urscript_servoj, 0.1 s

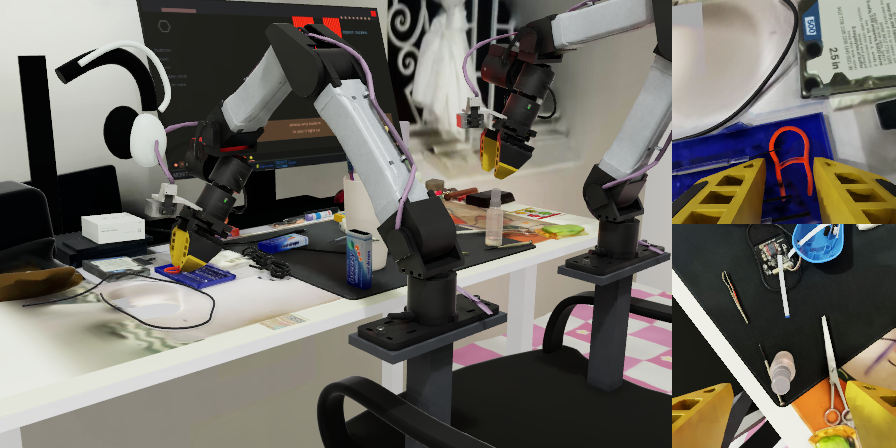R joints 0 66 52 -63 -19 -52, 217 -166 141, 22 32 -92, 82 -58 0, 76. L joints 4 131 95 -47 -34 -78, 441 340 14, 5 56 -83, 99 -12 -2, 32. Camera -611 876 366, 75 -61 -24, -63 -77 0
servoj([0.0039, 1.1476, 0.9067, -1.0933, -0.3280, -0.9105]) # right
rq_move(50) # right
servoj([0.0663, 2.2907, 1.6496, -0.8254, -0.5881, -1.3538]) # left
rq_move(169) # left

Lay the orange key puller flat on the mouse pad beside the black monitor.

servoj([0.0059, 1.1410, 0.9250, -1.1207, -0.3201, -0.9105]) # right
rq_move(49) # right
rq_move(170) # left
